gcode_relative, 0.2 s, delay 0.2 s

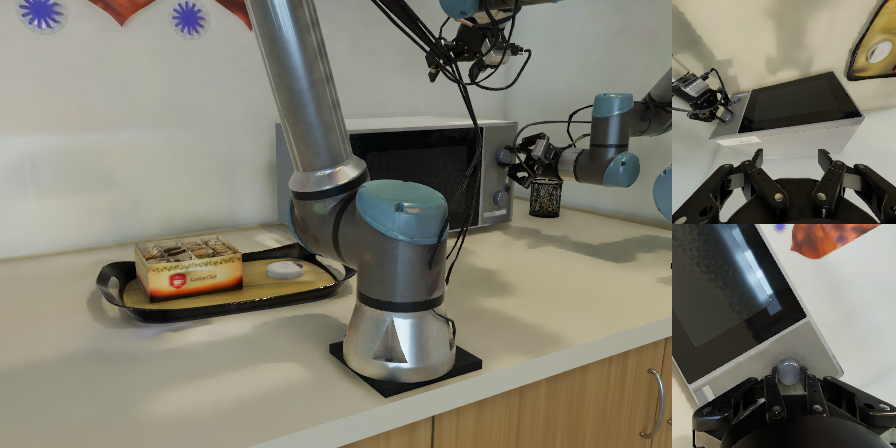R 464 -245 193, 100 7 -1, 5 -49 87, 39. L 370 22 381, 75 -15 -64, 20 98 1, 87. Camera -603 833 372, 85 -47 -23, -49 -87 0

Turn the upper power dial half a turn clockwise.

T1 G91 G1 X0.6 Y0.5 Z-0.6 A0.0 B0.0 C0.0 S47.4
T2 G91 G1 X0.0 Y0.0 Z0.0 A0.0 B0.0 C0.0 S87.3
